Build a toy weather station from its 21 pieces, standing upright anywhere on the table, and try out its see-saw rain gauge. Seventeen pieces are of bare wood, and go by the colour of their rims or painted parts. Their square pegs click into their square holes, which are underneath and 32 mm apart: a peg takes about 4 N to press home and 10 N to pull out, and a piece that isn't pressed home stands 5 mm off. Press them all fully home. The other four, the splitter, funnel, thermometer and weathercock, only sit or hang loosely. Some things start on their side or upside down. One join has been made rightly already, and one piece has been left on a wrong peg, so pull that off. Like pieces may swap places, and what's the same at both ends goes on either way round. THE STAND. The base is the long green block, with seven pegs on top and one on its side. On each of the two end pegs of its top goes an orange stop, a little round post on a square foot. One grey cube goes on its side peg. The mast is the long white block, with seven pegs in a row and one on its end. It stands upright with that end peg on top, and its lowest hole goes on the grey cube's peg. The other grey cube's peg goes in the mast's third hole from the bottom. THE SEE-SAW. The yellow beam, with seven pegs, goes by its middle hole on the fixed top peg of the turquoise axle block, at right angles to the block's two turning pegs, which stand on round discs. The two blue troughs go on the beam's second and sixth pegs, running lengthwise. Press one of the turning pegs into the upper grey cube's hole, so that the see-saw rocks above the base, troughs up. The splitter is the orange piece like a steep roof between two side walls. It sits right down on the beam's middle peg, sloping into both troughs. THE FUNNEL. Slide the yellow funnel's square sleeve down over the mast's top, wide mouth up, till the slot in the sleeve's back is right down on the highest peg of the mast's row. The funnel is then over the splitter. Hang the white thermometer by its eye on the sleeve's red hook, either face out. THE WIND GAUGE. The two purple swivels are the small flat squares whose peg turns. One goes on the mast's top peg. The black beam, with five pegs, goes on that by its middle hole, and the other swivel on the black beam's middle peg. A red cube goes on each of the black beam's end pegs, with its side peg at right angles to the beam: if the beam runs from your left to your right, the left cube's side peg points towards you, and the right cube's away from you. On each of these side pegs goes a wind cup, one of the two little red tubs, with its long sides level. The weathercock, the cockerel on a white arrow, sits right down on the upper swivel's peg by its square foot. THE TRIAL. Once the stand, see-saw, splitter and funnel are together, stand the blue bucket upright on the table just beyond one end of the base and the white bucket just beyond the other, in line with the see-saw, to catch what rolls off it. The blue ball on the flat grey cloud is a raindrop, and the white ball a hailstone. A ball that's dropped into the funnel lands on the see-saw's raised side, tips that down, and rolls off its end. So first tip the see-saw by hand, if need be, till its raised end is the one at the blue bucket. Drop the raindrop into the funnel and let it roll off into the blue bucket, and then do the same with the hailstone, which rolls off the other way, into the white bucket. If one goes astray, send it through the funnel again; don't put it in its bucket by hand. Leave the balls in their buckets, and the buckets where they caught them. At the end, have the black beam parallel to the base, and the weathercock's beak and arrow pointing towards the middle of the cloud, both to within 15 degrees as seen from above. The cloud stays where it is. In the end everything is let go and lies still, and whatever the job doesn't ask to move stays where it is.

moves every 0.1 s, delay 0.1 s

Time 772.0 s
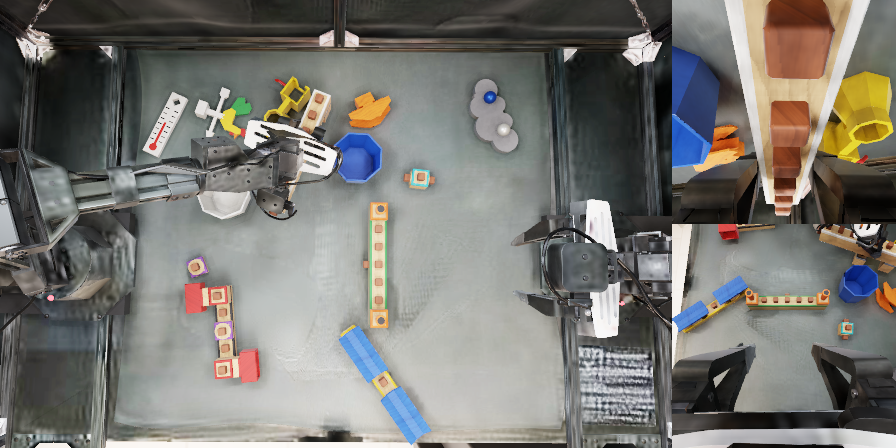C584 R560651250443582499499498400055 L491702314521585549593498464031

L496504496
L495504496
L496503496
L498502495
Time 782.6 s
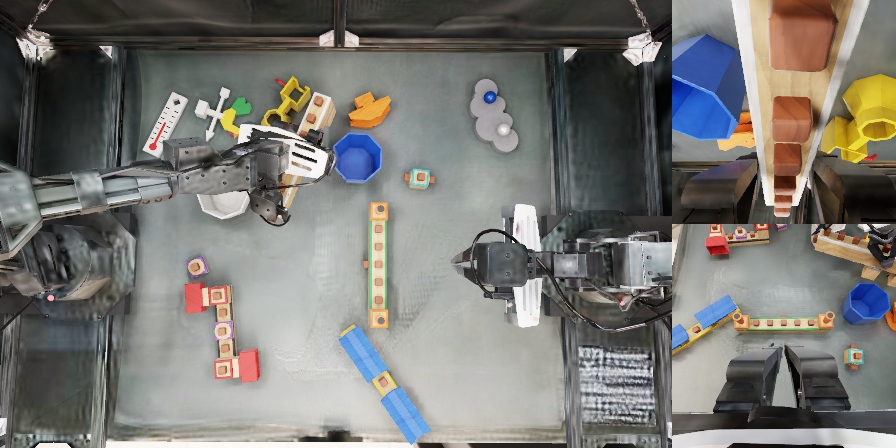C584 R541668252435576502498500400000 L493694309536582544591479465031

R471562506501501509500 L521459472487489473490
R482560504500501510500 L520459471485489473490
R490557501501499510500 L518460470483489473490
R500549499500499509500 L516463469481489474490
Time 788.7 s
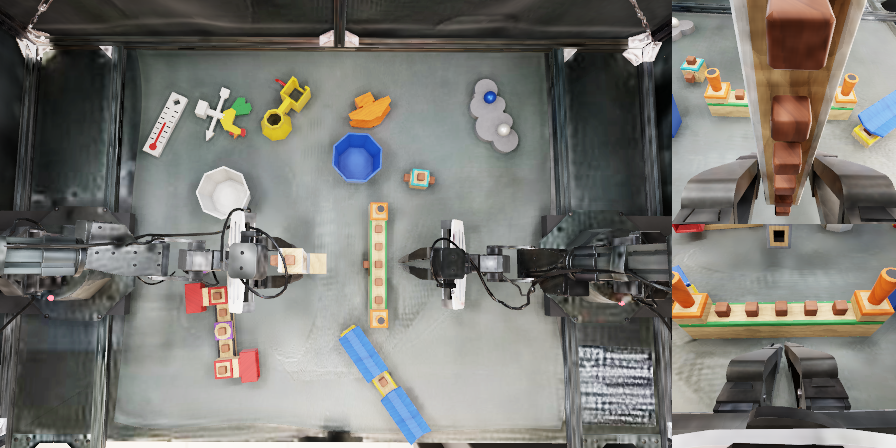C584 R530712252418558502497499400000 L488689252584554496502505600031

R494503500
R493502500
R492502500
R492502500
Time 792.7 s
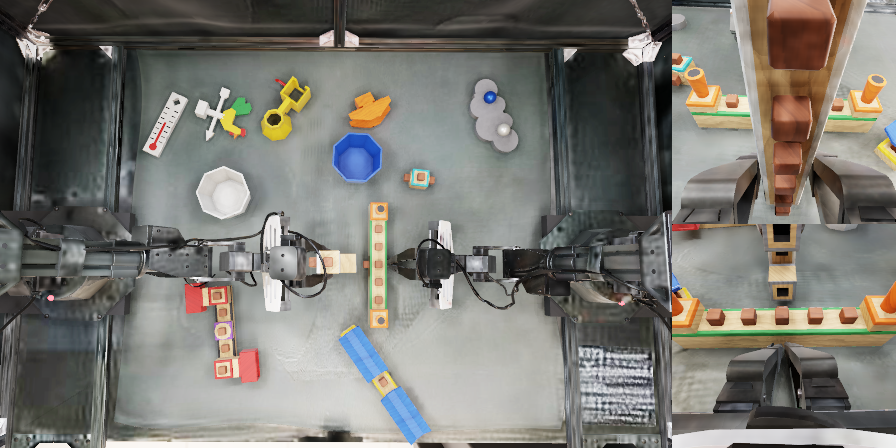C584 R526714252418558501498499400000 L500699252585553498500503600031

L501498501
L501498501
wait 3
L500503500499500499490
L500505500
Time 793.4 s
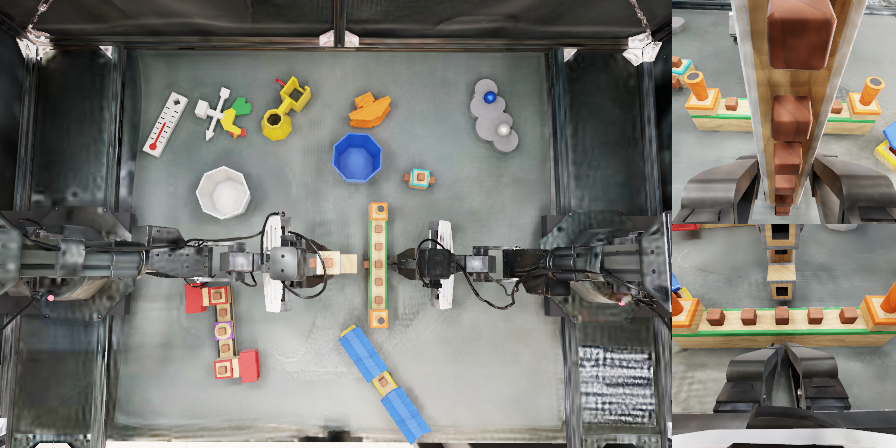C584 R526714252418558501498499400000 L501698252585552498501503600031

L499509500
L497514501
L497516501
L496516501
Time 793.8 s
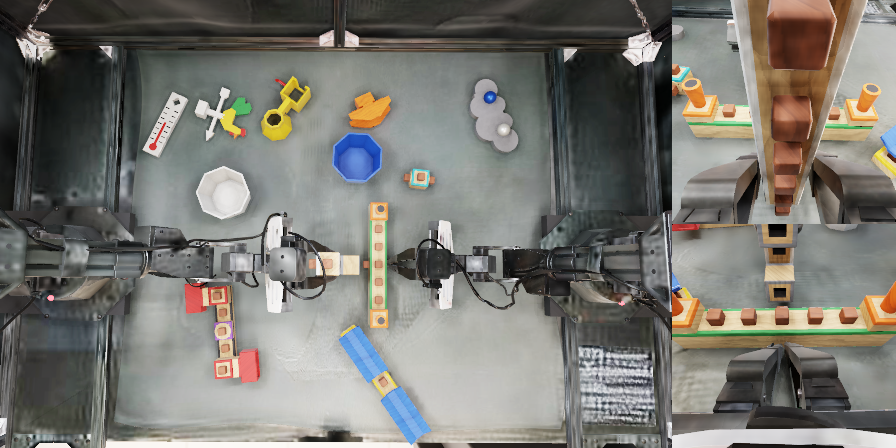C584 R526714252418558501498499400000 L502698252587550497501503600031

L495514501
L495512501
L495511501
L495511501
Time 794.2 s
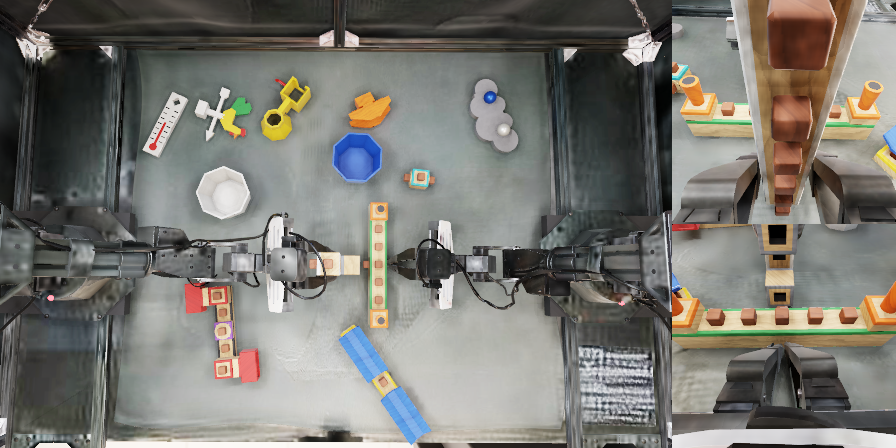C584 R526714252418558501498499400000 L502699252587550497501503600031

L495510501
L495510501
L495509501
L496506501
L498503501
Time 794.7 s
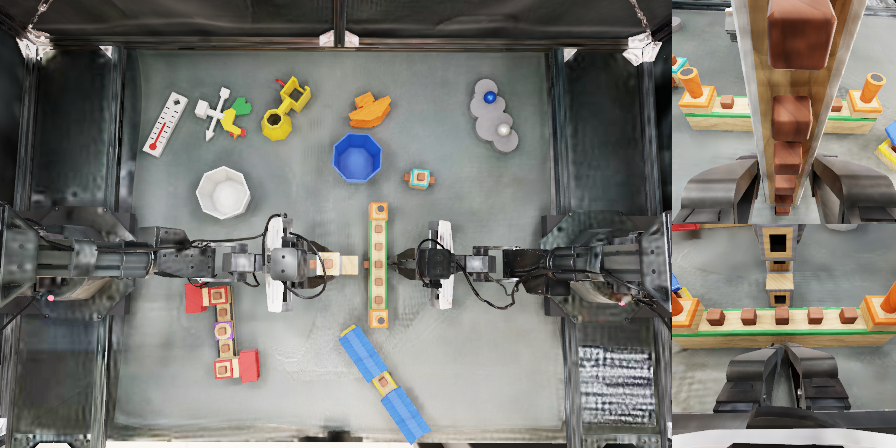C584 R526714252418558501498499400000 L501701252586551497501504600031

L499502501
hold
hold
hold
L499501501499500500525
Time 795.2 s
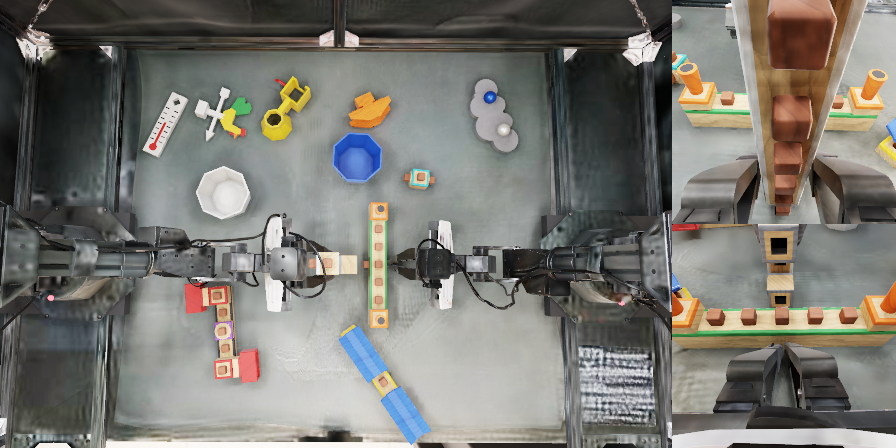C584 R526714252418558501498499400000 L501702252586552497501504600031

L500500501499500500525
L500500500500500500518
hold
hold
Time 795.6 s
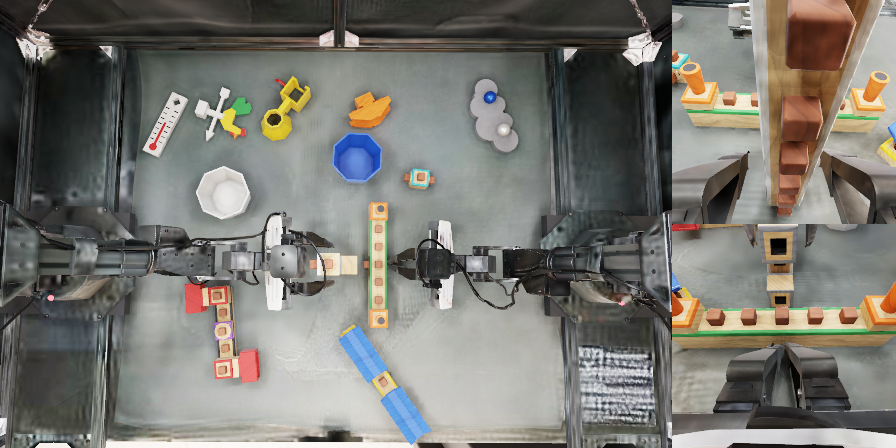C584 R526714252418558501498499400000 L501702252586551497500505600054

hold
hold
L498506499
L496512499501501499500
L494518500502501498500
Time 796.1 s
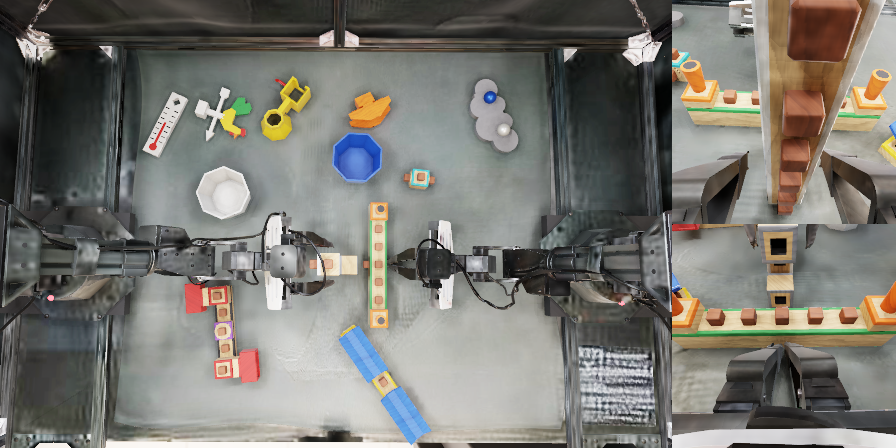C584 R526714252418558501498499400000 L501703252586551497500504600055

L493522500503501498500
L494521500503501498500
L494518499
L501512498
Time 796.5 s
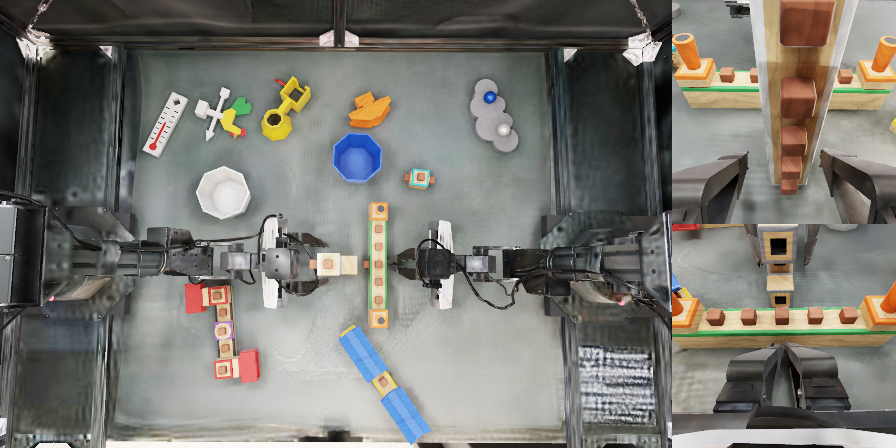C584 R526714252418558501498499400000 L498710253587550498502501600055

L508507498501500499500
L509506498
L509504498
L507501498500501499462
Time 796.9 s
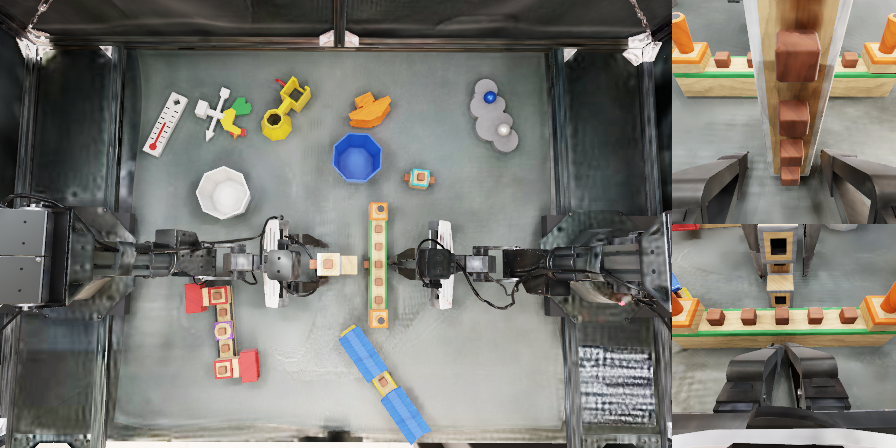C584 R526714252418558501498499400000 L499714253586550499502500600055

L505499498500501499462
L503499499500500500476
L503498500500500500487
L503498500500500500487
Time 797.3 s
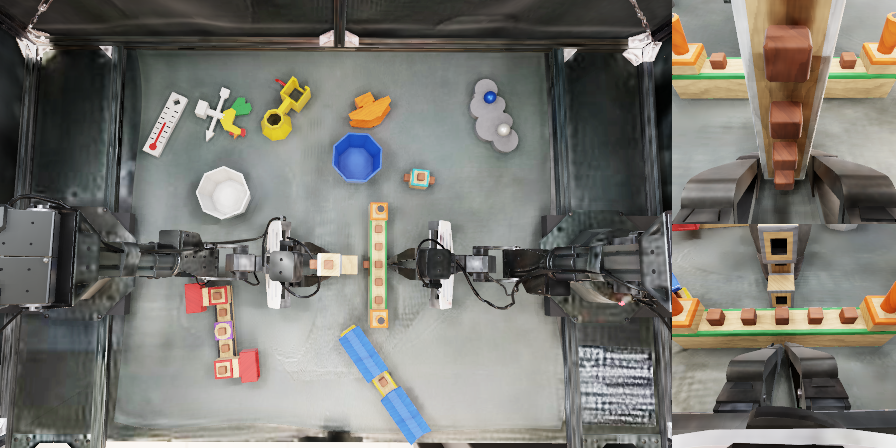C584 R526714252418558501498499400000 L500715252587550498502500600031

L502499500500500500487
L502499499
L502498500
L501498500
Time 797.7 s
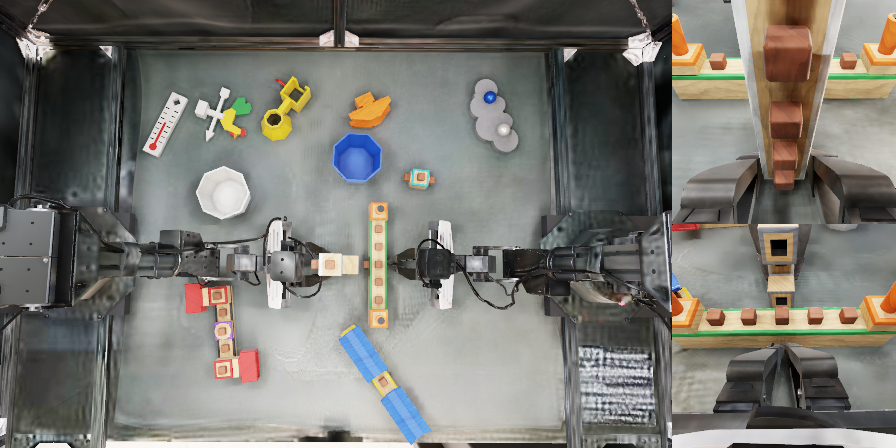C584 R526714252418558501498499400000 L500715252586550498502500600031

hold
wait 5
L498496500
L496492500
L499494500
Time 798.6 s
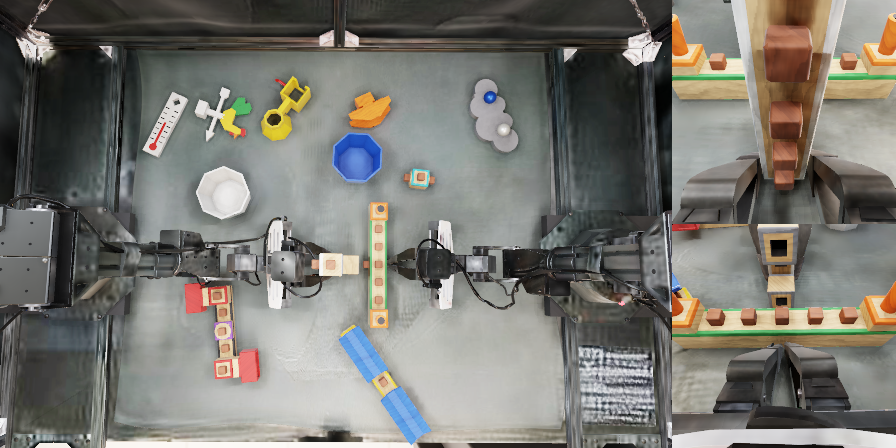C584 R526714252418558501498499400000 L500714252586550498502500600031

L503496500
L503499500
L502498500
L502498500
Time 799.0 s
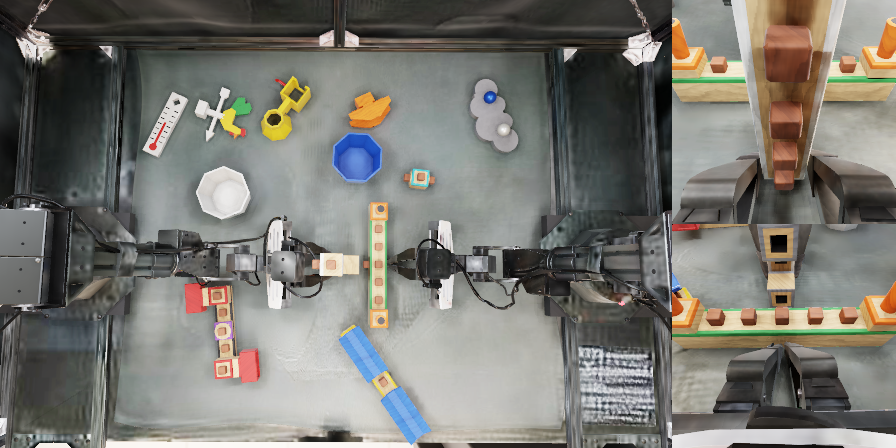C584 R526714252418558501498499400000 L500714252586551498502500600031

L502498500
L502499500
L502498500
L502498500
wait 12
L501502499499499500490
L502503500498499499490
L503504500
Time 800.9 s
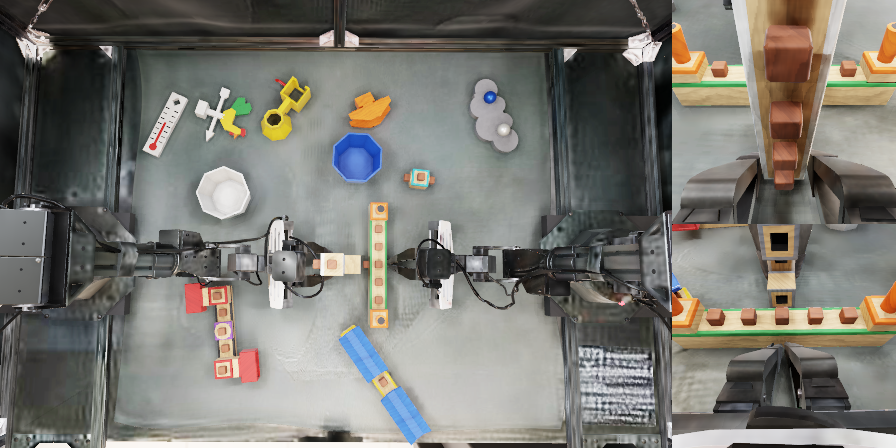C584 R526714252418558501498499400000 L501713252587550498502500600031

L503504499497499500490
L503503499
L503502499
L501502499
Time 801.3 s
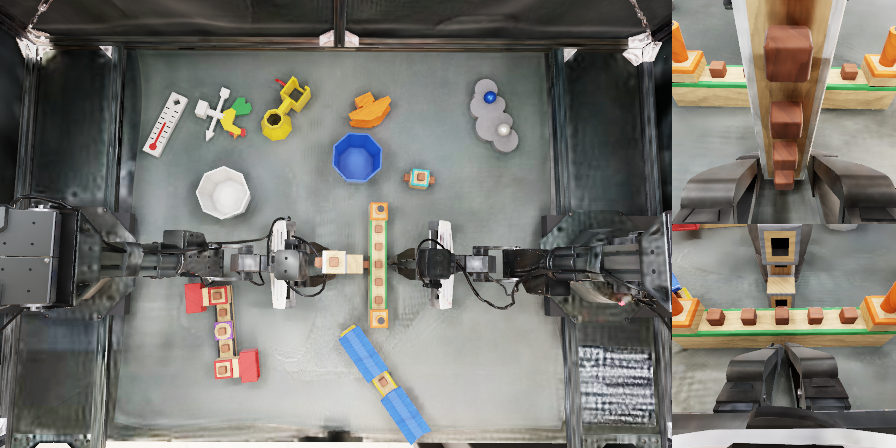C584 R526714252418558501498499400000 L502714252587549498501502600031

L500503499
L499503500
L499503500
L499503500
L500502500
hold
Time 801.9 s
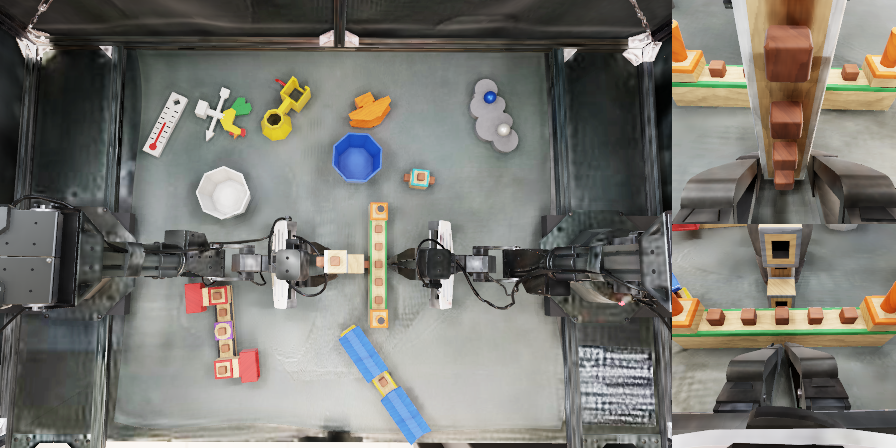C584 R526714252418558501498499400000 L502714252587549498501503600031

hold
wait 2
L500503500
L500504500
L502503500
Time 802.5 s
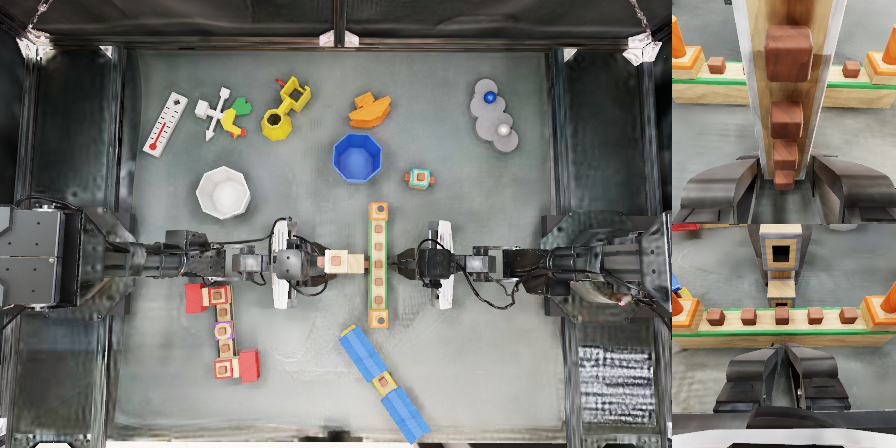C584 R526714252418558501498499400000 L502715252587550498501503600031

L503502500
L503502500
L503502500
L503502500
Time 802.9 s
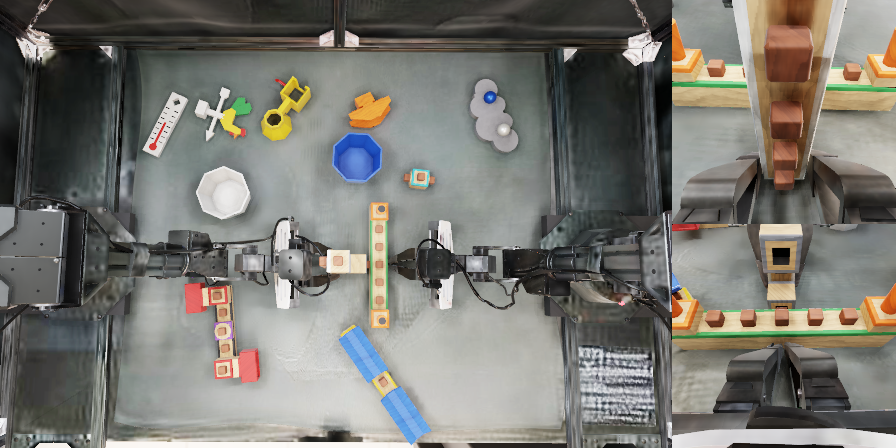C584 R526714252418558501498499400000 L504715252587549498501503600031

L503502500
L502502500
L500503500
L499503500
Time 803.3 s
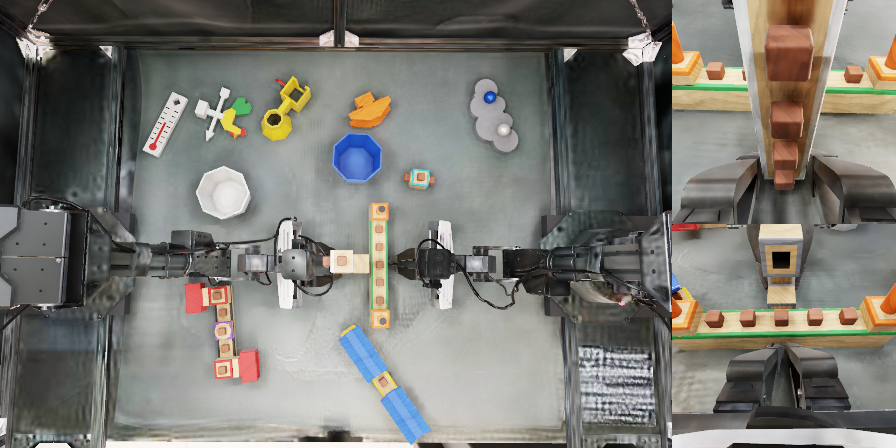C584 R526714252418558501498499400000 L505715252587549498501503600031

L499502500
L499502500
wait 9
R494492500499500503500 L505497500500500499490
R489486500500500506500 L510492500500500497490
R485482501500500508500 L514488499501500495490
R482479501500500510500 L516484499501501493490
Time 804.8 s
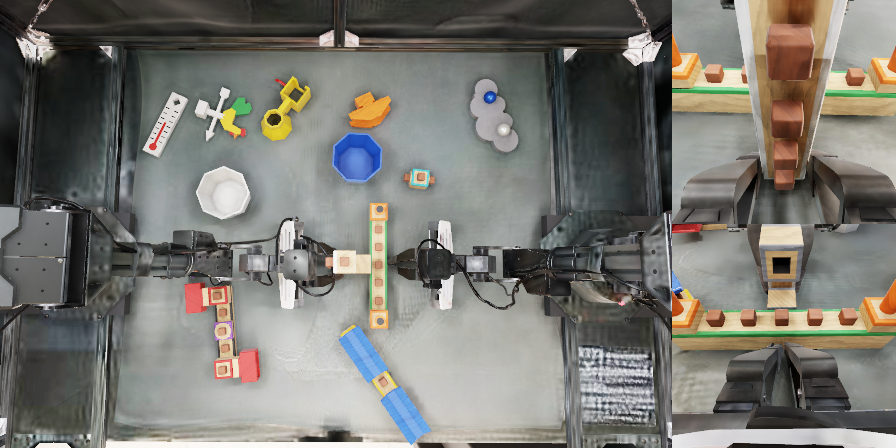C584 R525714252418557501498499400000 L506715252587549498501503600031

R483480501500500509500 L514485499500501494490
R484481500500500508500 L514484500500500494490
R484482501500500508500 L514484500500500494490
R484481501500500508500 L514484500500500494490
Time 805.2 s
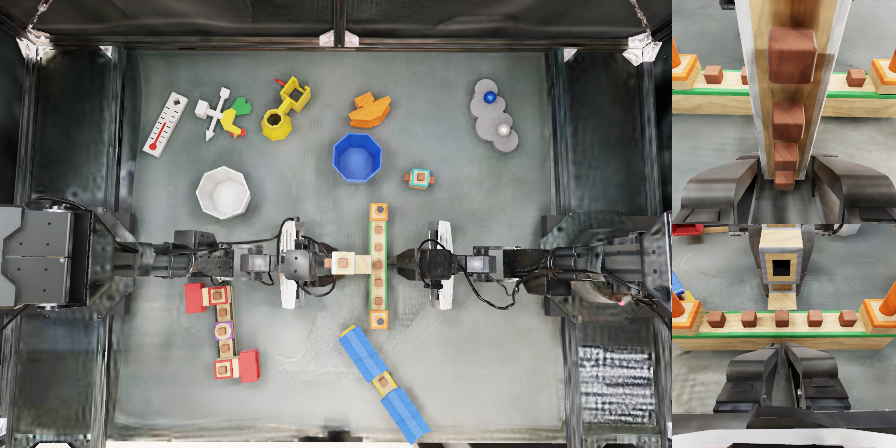C584 R525713252417556501498499400000 L506715252587548497501503600031

R488487501500501506500 L511488500500500495490
R491490501500500504500 L509491500500500497490
R493493501499500503500 L507494500
R495495501500500502500 L505495500500500498490
R496497501500501501500 L505496500500500499490
R498499501500501500500 L503498501
R500501501499501499500 L502500501500500500490
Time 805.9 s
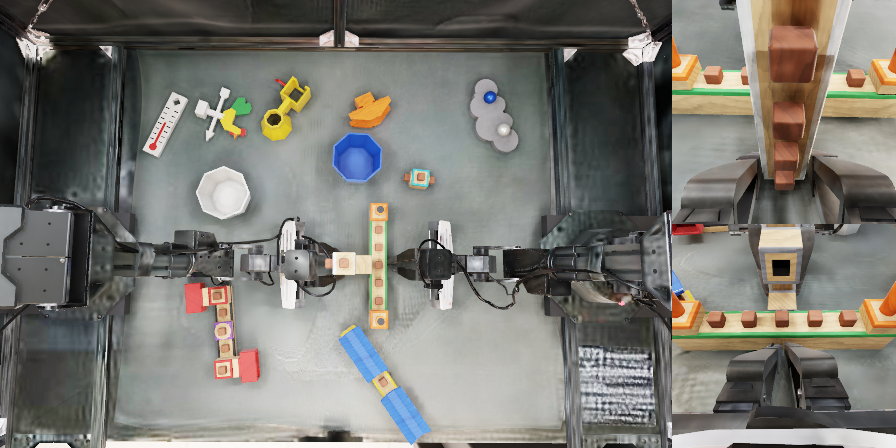C584 R525714252418557501498499400000 L506715252587548497501503600031

R501503501500500499500 L500502500500500501490
R501502501 L499503500
hold
R500502500
R500502500
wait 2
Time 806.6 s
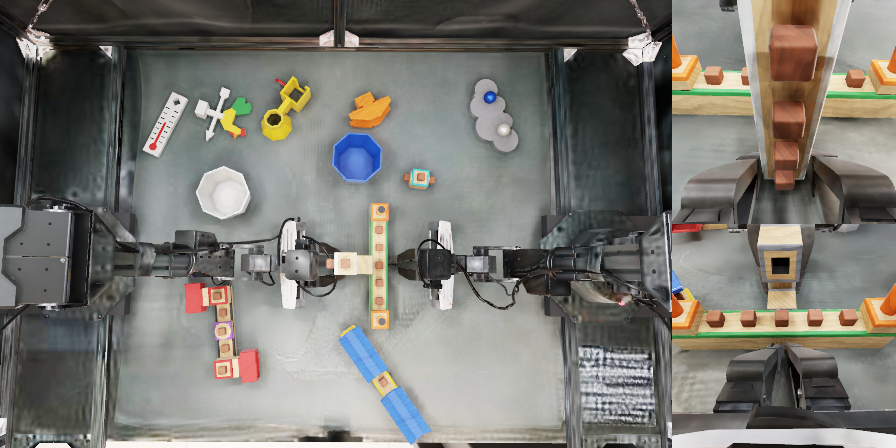C584 R526714252418557501498499400000 L506715252587548497502503600031

hold
hold
hold
R507495500499500500540 L499502500500500501525
R515491500500500499540 L499502500500500501525
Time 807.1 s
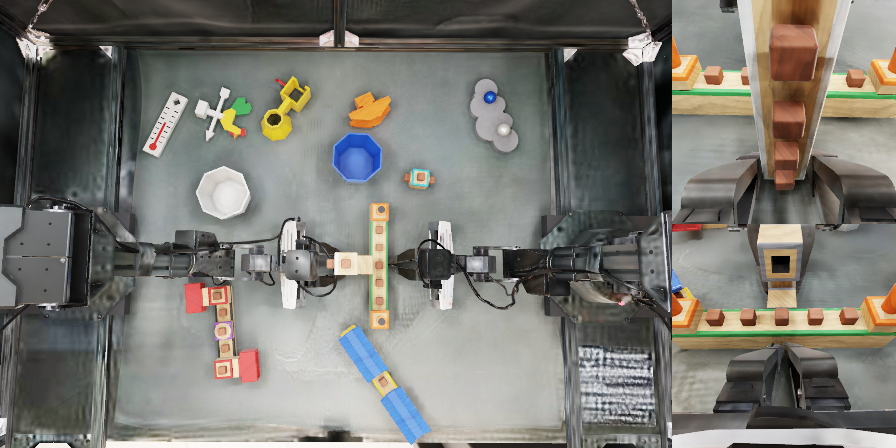C584 R526714252418557501499499400005 L506715251587548497502503600034

R524485500499501499540 L491498500500499501518
R529482501498503499525 L482494502
R521480502493507497512 L475488502
R513480502488510496500 L473481501
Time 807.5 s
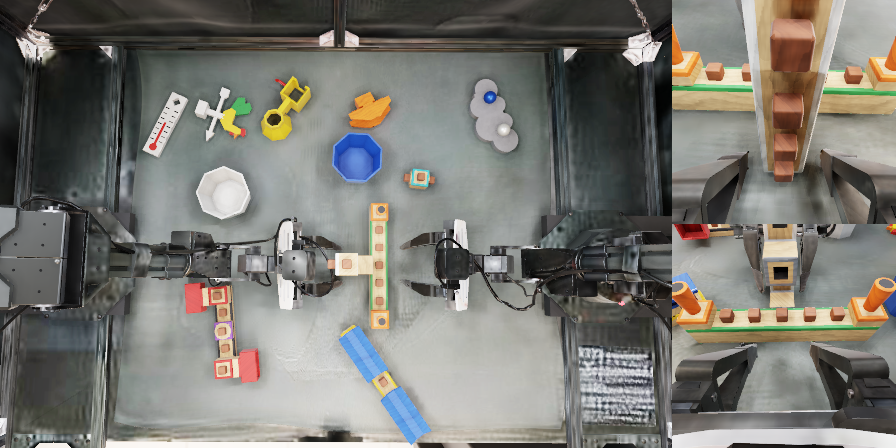C584 R532708252418557501497498400053 L504714252587550498501503600055

R510486498484512491500 L480474500501500502500
R509492496481514488500 L487470500501501503500
R507494491480516484500 L491462499501501506500
R506496486480517482500 L492456499502501508500
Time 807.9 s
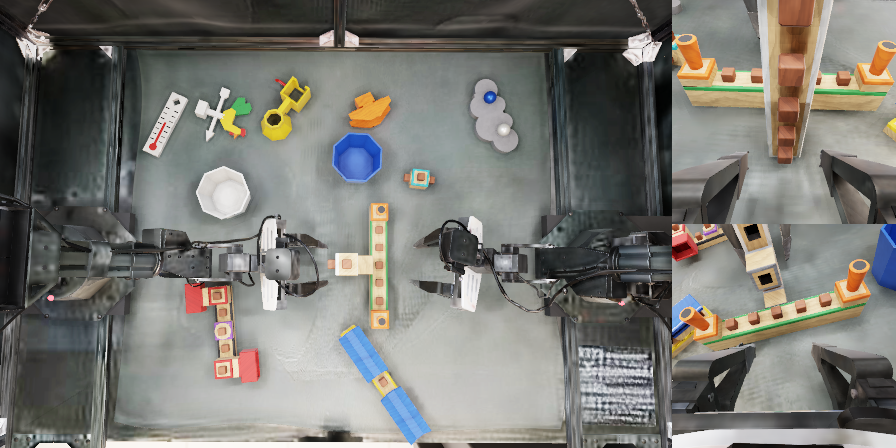C584 R535704252425566502479479404055 L498706252585553498500503600055

R507496480479515480500 L484445498502501509500
R505496485487511486500 L490458497501501505500
R506495484490511485500 L485454496500501505500
R507494479492512481500 L483459492498503505500
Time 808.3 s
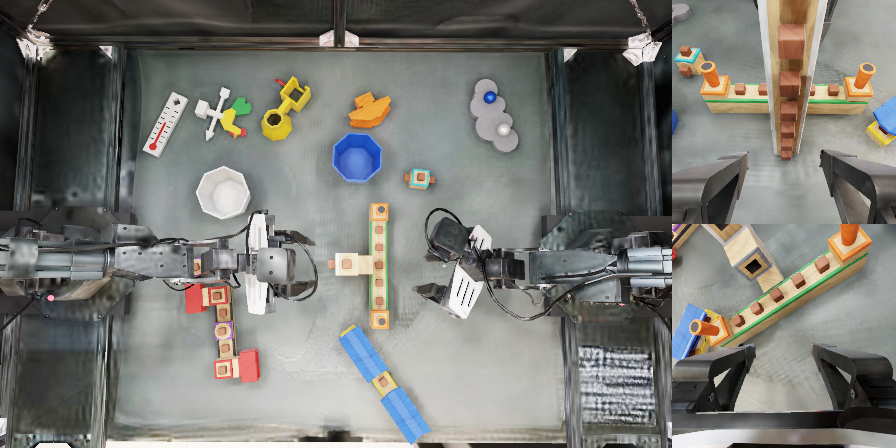C584 R538703247441580498455465418055 L493693252578562499501500600055

R505495484495507486500 L481459495499500505500
R502497492499502493500 L487472502501498503500
R503497488495507489500 L476460505505499505500
R505495477493512480500 L461448502506501507500
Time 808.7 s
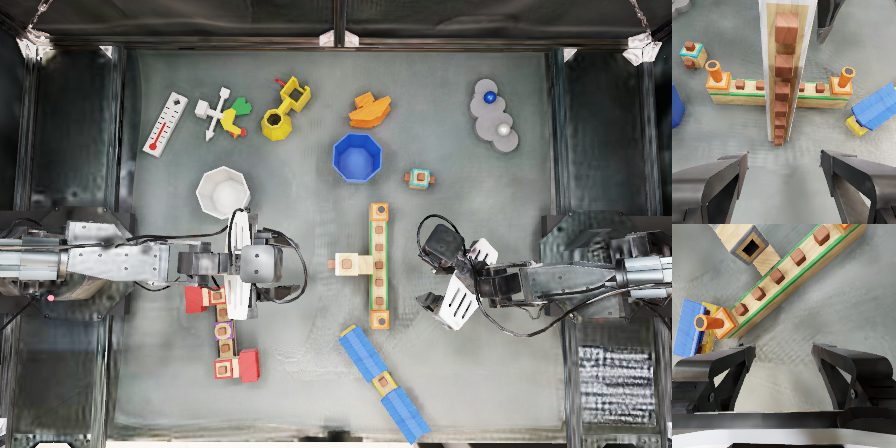C584 R540702243454589497442467425055 L486682252573568498500504600055

R507492467493515475500 L450443498503502508500
R503490461496513475500 L445449497501502508500
R499490459498512476500 L444456498500501508500
R488491453501509479500 L448464497500501507500
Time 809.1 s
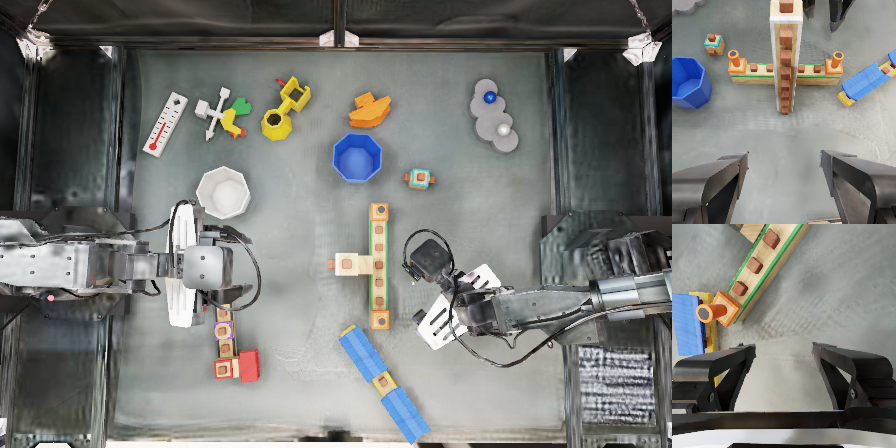C584 R542700232480598496422482440055 L469665252566575500500500600055

R477492448503506482500 L452471497501502506500
R470496447502502488500 L460478498501502505500
R466500451501500493500 L466483499500501504500
R466503459500498498500 L475487499500501503500
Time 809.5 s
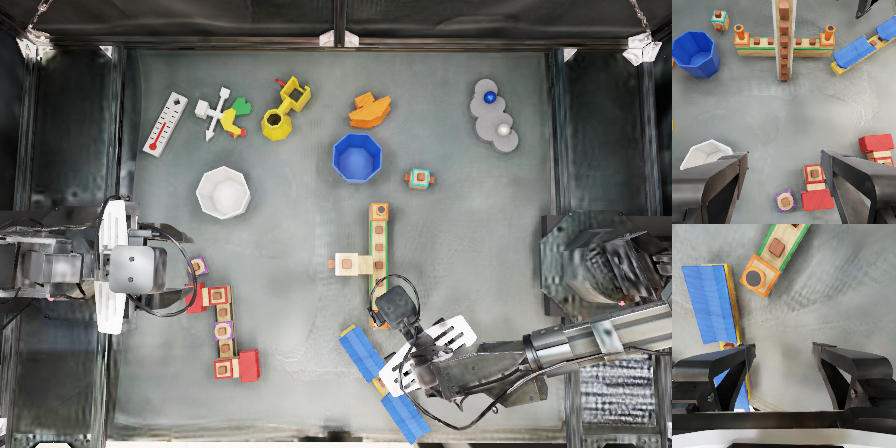C584 R534699215499600499416499446055 L452655252560580500500500600055

R469504465 L481490499
R475505473 L491494498
R480505478500498501500 L498496498
R488507486 L501497499
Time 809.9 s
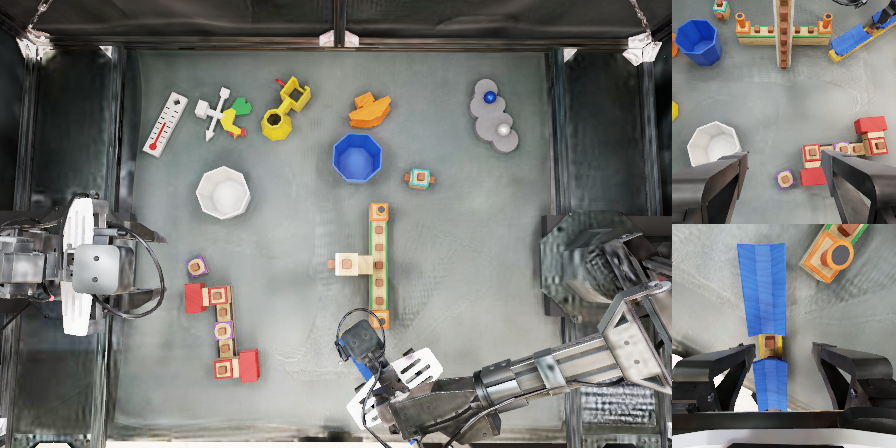C584 R523703204501600499417500444055 L445653252558581499501500600055

R494508491 L502498499
R498503495 L502498499
R499498496 L503498499
R499495497 L503498499
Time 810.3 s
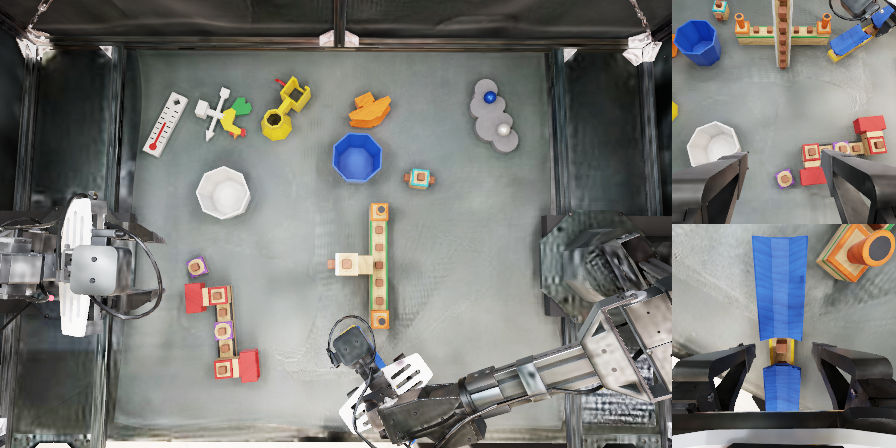C584 R521706202501600500417500444055 L445652252558581499501500600055

R500495498 L502499500
R500495497
R500495498
R500495497
R499495497
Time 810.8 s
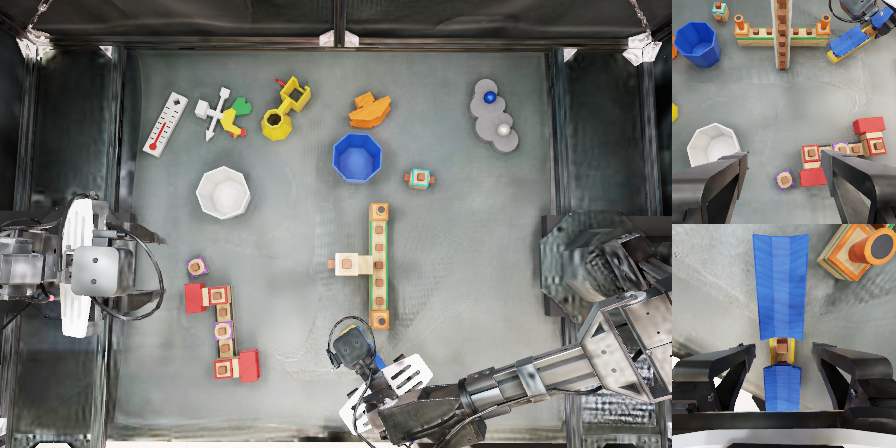C584 R521706202500600500418500443055 L445652252558581499502500600055

R499496499
R499496501
R500497501
R499497500
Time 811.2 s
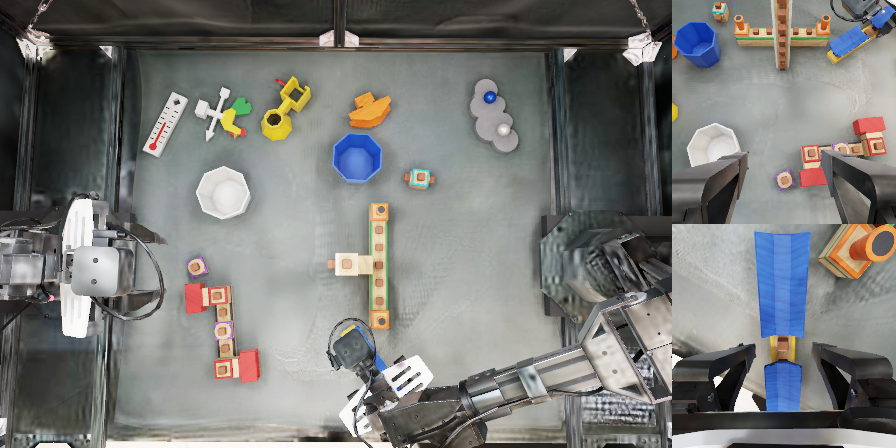C584 R521706202500600500418500443055 L446652252558581499502500600055

hold
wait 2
R500508500
R500516501
R501526501
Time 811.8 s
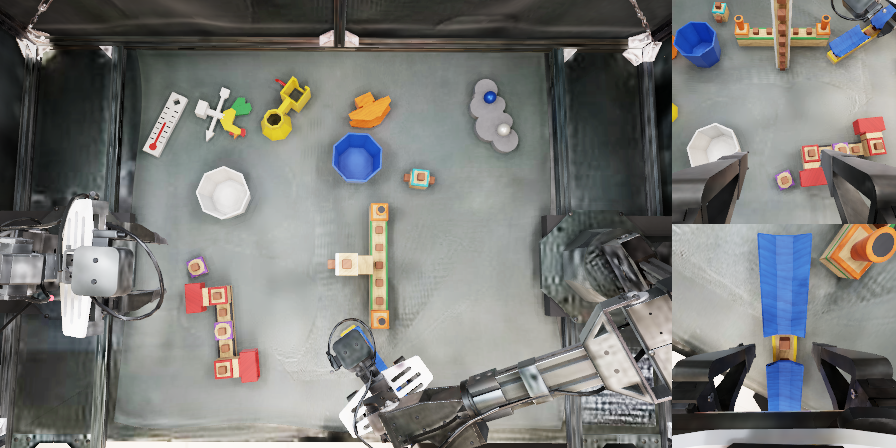C584 R520706201499600499418498443055 L446652252558581499502500600055

R504535502
R506532503501500497500
R506526504501500497500
R506519504501500497462
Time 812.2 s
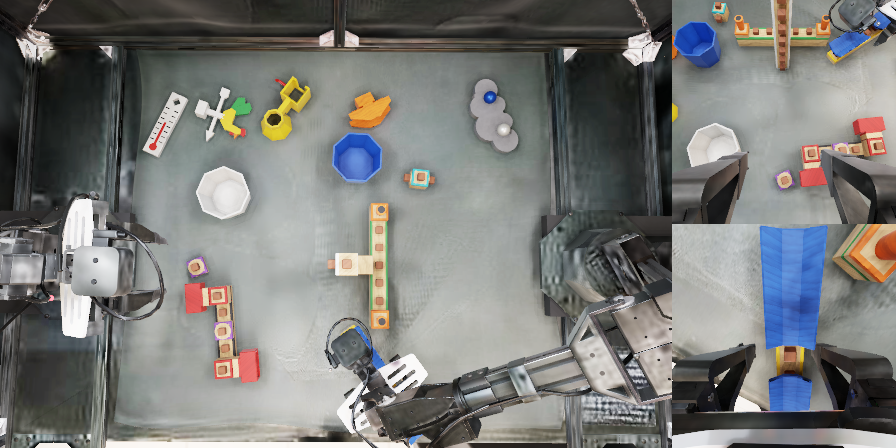C584 R519712201497600498418497443055 L446652252558581499502500600055

R506514504501500497462
R506512504501500497476
R506511504501500497483
R506511504501500497483
